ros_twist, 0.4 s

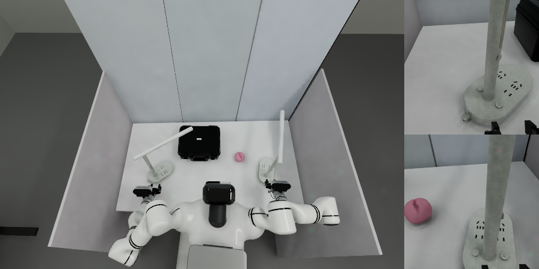R 283 -358 92, 72 -1 -70, -4 -100 -3, 41. L 261 359 69, 73 -5 -68, -5 -100 1, 41. Camera -150 47 1473, 49 1 -87, 0 -100 -1

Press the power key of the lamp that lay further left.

right_twist: {linear: {x: -0.003, y: -0.056, z: -0.045}, angular: {x: -0.02, y: -0.01, z: 0.34}}
right_gripper: {position: 0.042}
left_twist: {linear: {x: 0.000, y: -0.001, z: 0.001}, angular: {x: 0.00, y: 0.00, z: 0.00}}
left_gripper: {position: 0.042}
